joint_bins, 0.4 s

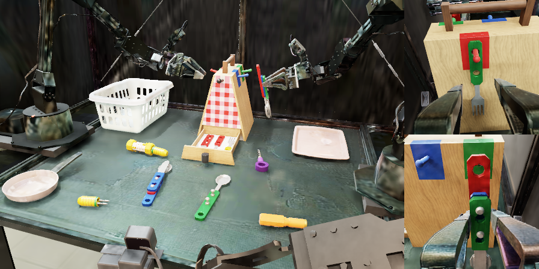R joints -66 24 17 91 65 -131, 355 -107 152, -8 97 -24, 100 8 0, 21. L joints 61 13 31 -100 59 134, 308 103 173, 4 -97 -24, -100 -4 -1, 35. Camera -727 -251 432, 87 29 -40, 32 -95 0

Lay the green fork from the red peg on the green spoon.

128 128 128 128 128 128 0 125 131 126 124 126 129 145
